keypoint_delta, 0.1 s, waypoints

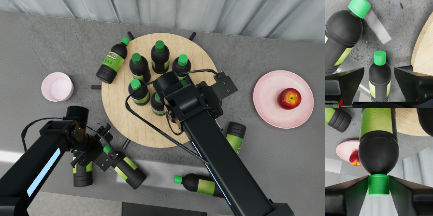R 149 606 138, 62 71 32, -47 2 88, 29. L -220 768 -8, 19 96 -19, 68 1 73, 58. Camera 853, -1 98 18, 100 1 0

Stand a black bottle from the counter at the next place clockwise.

R503509494492499525496498504 L500500500497500496504500502
